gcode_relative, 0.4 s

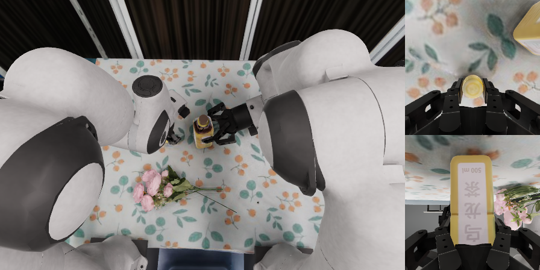R 396 7 96, -27 90 -35, -96 -29 -1, 52. L 392 135 34, -1 0 -100, -63 -78 1, 28. Camera 89 -7 859, 36 2 -93, 5 -100 -1

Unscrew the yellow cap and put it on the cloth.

T1 G91 G1 X0.0 Y0.0 Z0.0 A0.0 B0.0 C0.0 S12.4
T2 G91 G1 X-0.3 Y0.3 Z-1.2 A0.1 B0.3 C0.0 S0.1
